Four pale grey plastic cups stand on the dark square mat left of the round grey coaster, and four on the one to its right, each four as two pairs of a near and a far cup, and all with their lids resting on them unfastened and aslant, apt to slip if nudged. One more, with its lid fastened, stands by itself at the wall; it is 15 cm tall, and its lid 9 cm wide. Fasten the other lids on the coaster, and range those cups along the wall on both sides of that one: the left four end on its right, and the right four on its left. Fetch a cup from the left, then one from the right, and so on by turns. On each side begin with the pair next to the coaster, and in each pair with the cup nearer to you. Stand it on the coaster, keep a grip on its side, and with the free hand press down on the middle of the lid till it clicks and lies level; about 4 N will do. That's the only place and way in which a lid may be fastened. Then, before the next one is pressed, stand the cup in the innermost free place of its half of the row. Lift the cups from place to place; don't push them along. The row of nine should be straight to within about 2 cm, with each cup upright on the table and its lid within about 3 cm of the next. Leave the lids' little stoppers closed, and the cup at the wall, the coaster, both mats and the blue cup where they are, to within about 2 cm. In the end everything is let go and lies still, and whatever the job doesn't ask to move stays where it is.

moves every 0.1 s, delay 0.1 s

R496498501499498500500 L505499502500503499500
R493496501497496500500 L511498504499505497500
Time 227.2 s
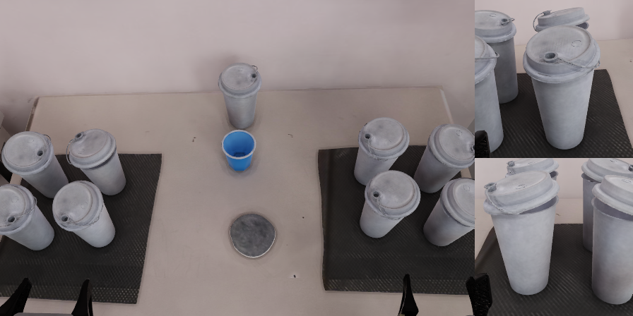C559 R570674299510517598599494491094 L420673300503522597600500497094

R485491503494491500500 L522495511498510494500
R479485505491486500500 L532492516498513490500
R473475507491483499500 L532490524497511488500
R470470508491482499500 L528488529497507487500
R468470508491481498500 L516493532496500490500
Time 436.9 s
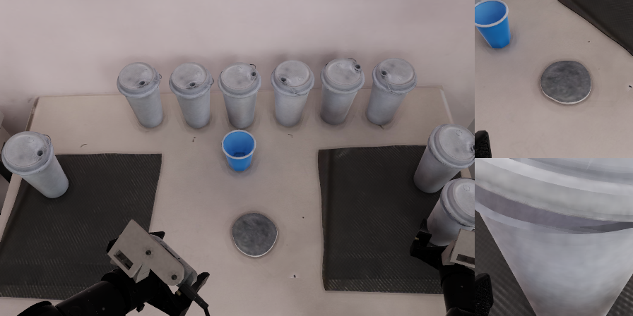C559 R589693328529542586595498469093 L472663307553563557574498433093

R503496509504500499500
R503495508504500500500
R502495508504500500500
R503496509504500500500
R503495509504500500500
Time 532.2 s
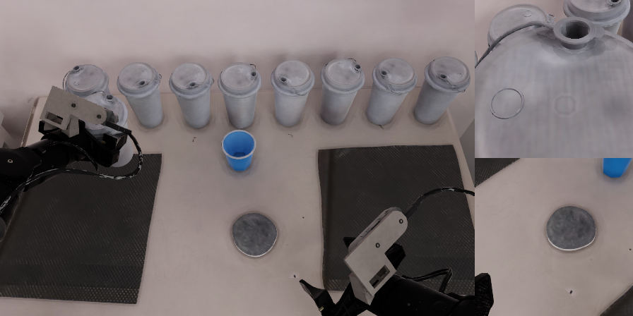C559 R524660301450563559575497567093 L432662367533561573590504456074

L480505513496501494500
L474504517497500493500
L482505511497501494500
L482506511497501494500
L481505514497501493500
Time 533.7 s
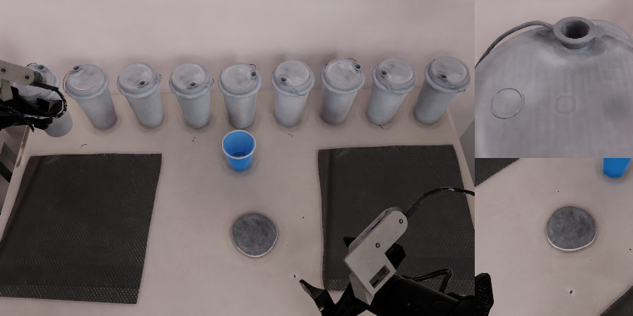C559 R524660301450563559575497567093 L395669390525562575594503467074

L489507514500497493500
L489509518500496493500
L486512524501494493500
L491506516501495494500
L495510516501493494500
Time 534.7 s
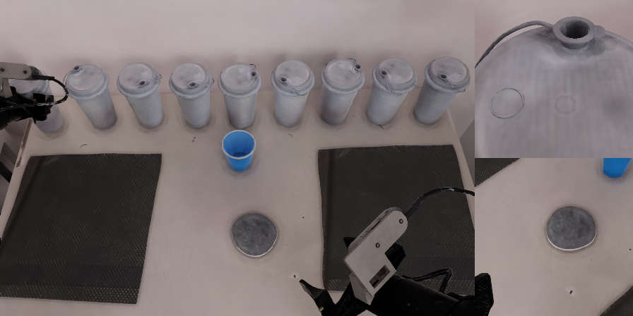C559 R524660301450563559575497567093 L381686404511563577599500486074

L508497508502498496500
L508495506503499496500
L508496505502499496500
L509495503502500497500
L510498502501501497500
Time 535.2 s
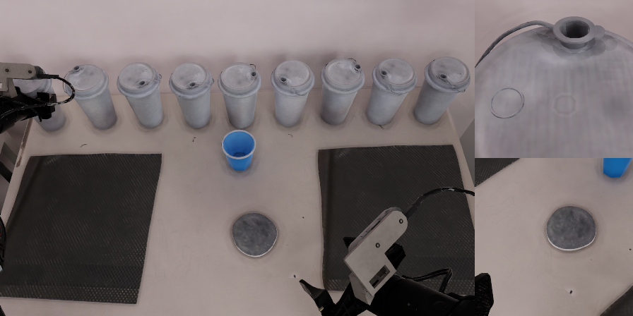C559 R524660301450563559575497567093 L380689407507562578600500491074

L510501501501502496500
L511504501500502496500
L511503500500502496500
L510503499499502496500
L511503499499502496500
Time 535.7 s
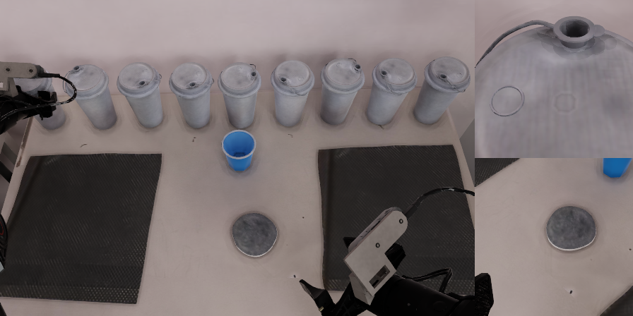C559 R524660301450563559575497567093 L380689408506560579600500492074

L511503498499502496500
L511503498499503496500
L511503498499503496500
L510503498499502496500
L509503497498502497500
L508503497498502497500
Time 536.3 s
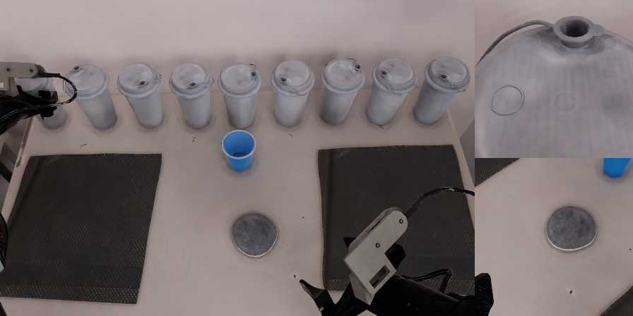C559 R524660301450563559575497567093 L381689409507560580600500492074

L507502498498502498500
L506502498
L505502498
L504502499
L503502499
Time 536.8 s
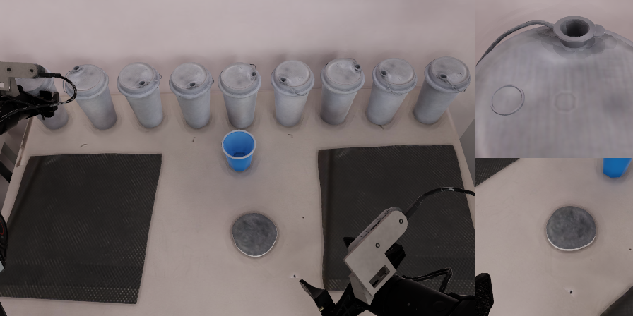C559 R524660301450563559575497567093 L382689408508560579600499491074

L502501499
L502502499
hold
hold
hold
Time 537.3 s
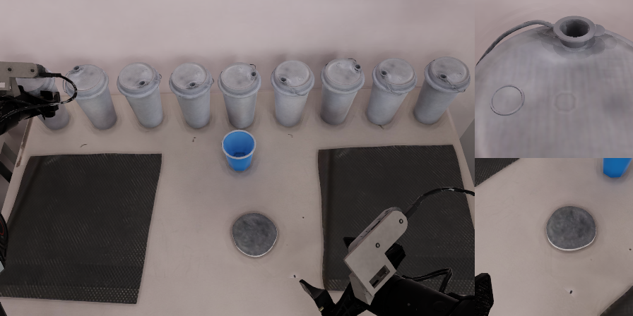C559 R524660301450563559575497567093 L382689408509561579600498490074

hold
L500501500500500500519
L500501500500500500519
L497497502501499501512
L490485505504498503500
L489478500505497503500
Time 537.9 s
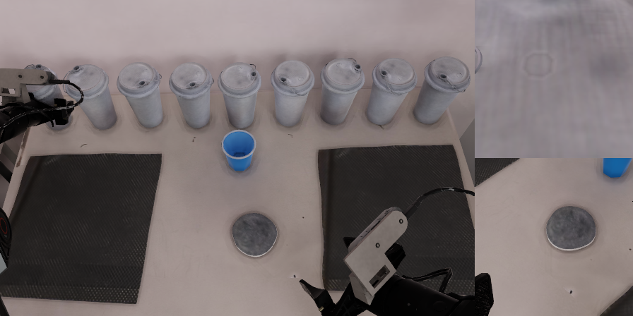C559 R524660301450563559575497567093 L386695407513564575599494487093

L489476495505498503500
L490475488503498502500
L490476484501498502500
L493481484497499501500
L495487485494499501500
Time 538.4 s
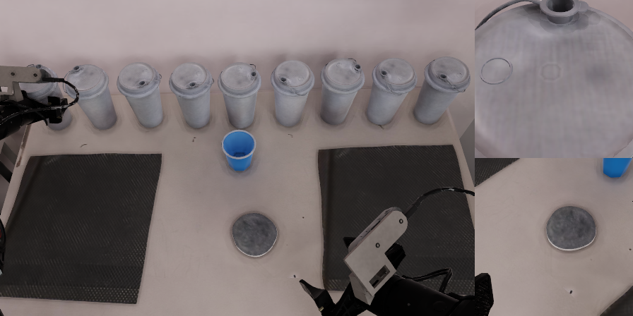C559 R524660301450563559575497567093 L385689404511563577599497488093

L496491485489500501500
L495491486485500502500
L493480489485500503500
L491474490485499503500
L497468493488496502500
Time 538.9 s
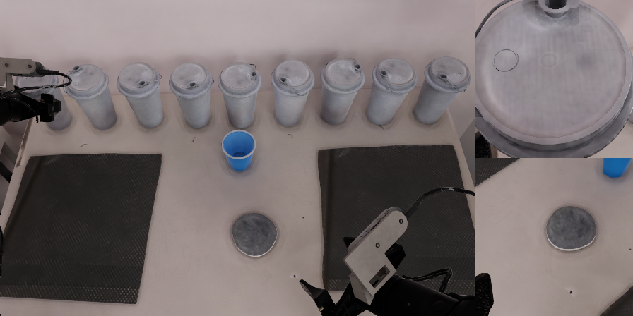C559 R524660301450563559575497567093 L384684398511576564599496487093

L503462494491494501500
L511468494498494501500
L520476493504495500500
L522488491509497501500
L517492492513498501500
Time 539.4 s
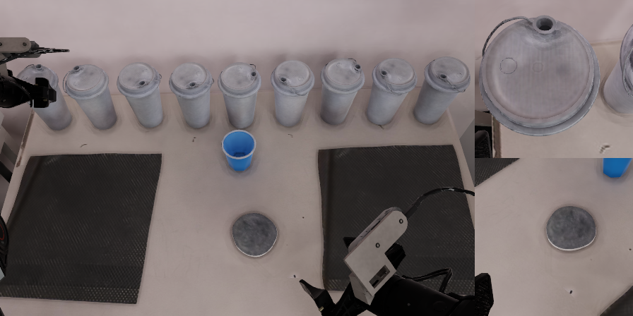C559 R524660301450563559575497567093 L388673394508582557600495493093

L513494495515499502500
L507494499513499502500
L503495500513500502500
L501497500512500501500
L501498500512501502500
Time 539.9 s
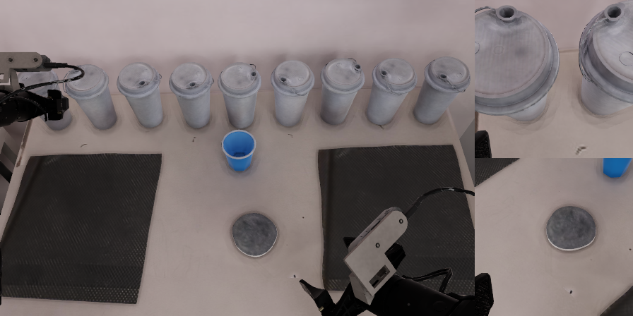C559 R524660301450563559575497567093 L395673390509574567600495493093

L500498500511500502500
L498498501510500502500
L497499500510500502500
L497500500510500501500
L494500501507499502500
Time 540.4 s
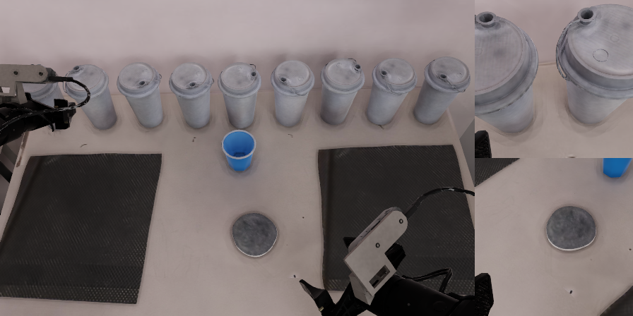C559 R524660301450563559575497567093 L399674388512565575599495488093

L491499502505498502500
L491499501502497501500
L491499501
L492500501
L492500501
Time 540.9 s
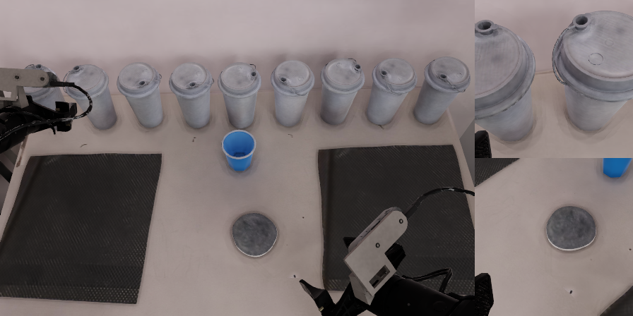C559 R524660301450563559575497567093 L399673388512562578599497488093

L493500501
L495501501
L497501500
hold
hold
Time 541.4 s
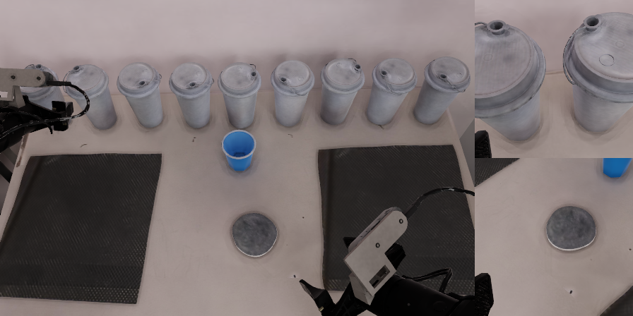C559 R524660301450563559575497567093 L397673388510562578599497490093

hold
hold
hold
hold
hold
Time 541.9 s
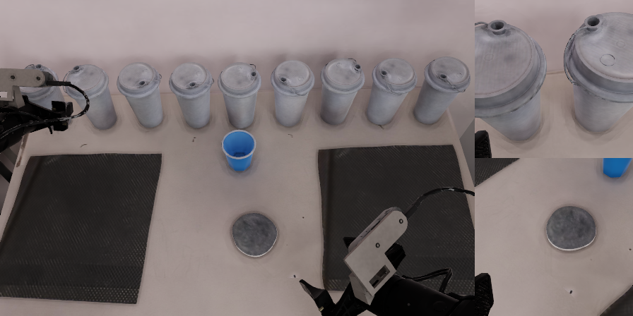C559 R524660301450563559575497567093 L397673388510562578599497490093

hold
hold
hold
hold
hold
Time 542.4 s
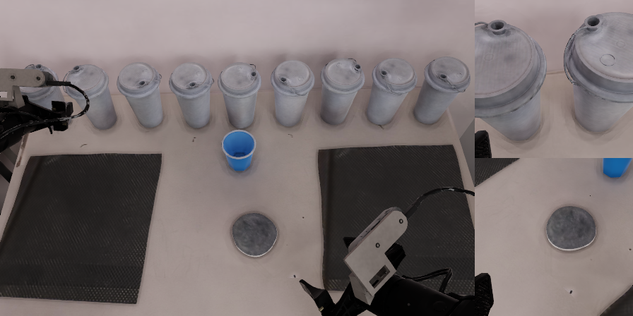C559 R524660301450563559575497567093 L397673388510562578599497490093

hold
hold
hold
hold
hold
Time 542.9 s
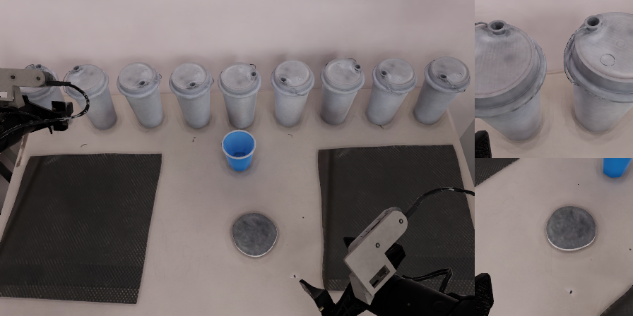C559 R524660301450563559575497567093 L397673388510562578599497490093

done
